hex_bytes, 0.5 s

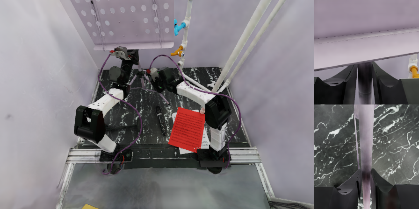R -27 694 542, -58 62 52, 62 -8 78, 13. L -129 419 606, 28 -54 80, 94 -2 -34, 19. Camera 853, -2 86 51, 100 2 0

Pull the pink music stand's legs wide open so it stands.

8117F07FE8058087FEFFF7FF7F67FF800800800FFF
